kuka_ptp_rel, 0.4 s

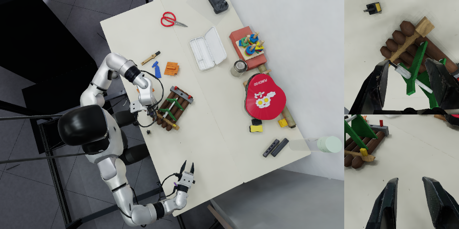R joints -22 -90 53 13 80 -26 51, 291 -247 119, 58 72 -37, 78 -63 -1, 29. L joints -111 56 -93 -11 -5 -41 -68, 225 42 148, 0 -11 -99, 28 96 -11, 45. Camera 240 -160 1040, 7 17 -98, 93 -37 0

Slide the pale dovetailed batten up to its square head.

R: PTP_REL {A1 0.12, A2 -0.12, A3 -0.08, A4 -0.35, A5 -0.08, A6 0.01, A7 -0.29}
R: GRIP(29.5)
L: PTP_REL {A1 6.84, A2 4.79, A3 5.69, A4 -4.59, A5 19.16, A6 -12.14, A7 10.16}
L: GRIP(46.5)
